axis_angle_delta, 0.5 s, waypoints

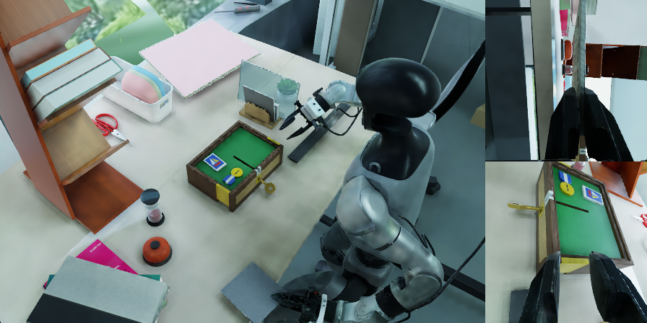R 288 -90 116, 39 79 -47, 87 -14 48, 26. L 73 277 25, 93 36 2, -1 -2 100, 3. Camera -129 679 1012, 38 -52 -76, -81 -59 0

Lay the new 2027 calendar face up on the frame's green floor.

right position: 4.6 -2.4 2.8; rotation: 0.59 0.65 -0.47 30.4; gripper: 2.6
left position: 4.1 -3.1 6.2; rotation: 0.96 -0.05 -0.26 32.2; gripper: 0.0
